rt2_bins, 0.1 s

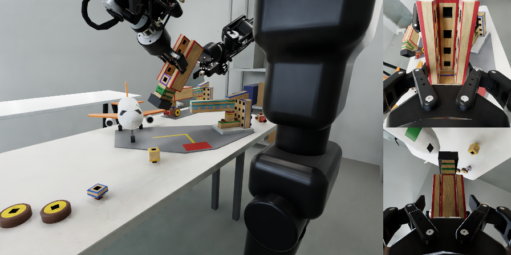R 371 27 265, 11 90 -41, -92 -6 -39, 82. L 358 84 282, 26 -81 -52, -92 -5 -39, 64. Camera -131 587 296, 62 -73 -29, -77 -64 0

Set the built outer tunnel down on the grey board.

0 129 133 125 128 128 128 13 128 128 128 128 128 128 188
